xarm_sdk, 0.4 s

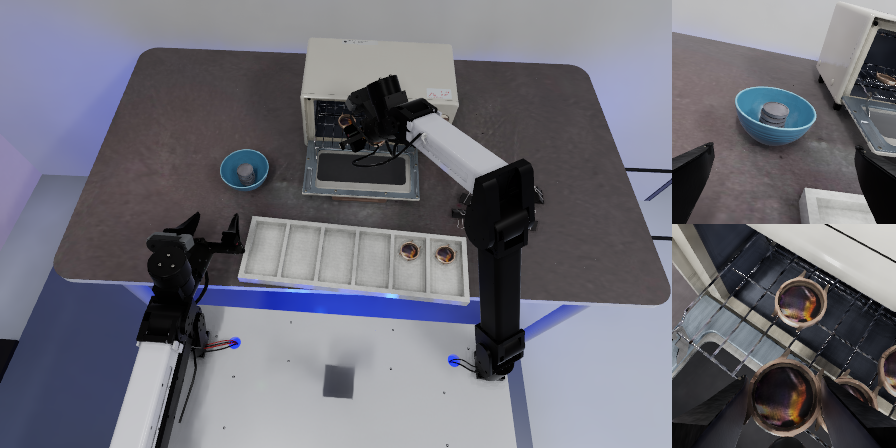R 488 -17 123, 52 37 -77, 58 -82 0, 45. L 235 278 119, 98 -14 -17, -10 -97 21, 88. Camera -175 11 857, 49 2 -87, 6 -100 2
right.set_servo_cartesian([487.9, -16.6, 123.0, -179.8, -39.2, 35.1])
right.set_gripper_position(437)
left.set_servo_cartesian([234.6, 278.0, 118.8, 128.4, -74.2, 44.5])
left.set_gripper_position(850)

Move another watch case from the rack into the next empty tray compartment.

right.set_servo_cartesian([478.0, -24.2, 135.9, -179.8, -39.2, 35.0])
right.set_gripper_position(312)
left.set_servo_cartesian([234.6, 278.0, 118.7, 128.4, -74.2, 44.5])
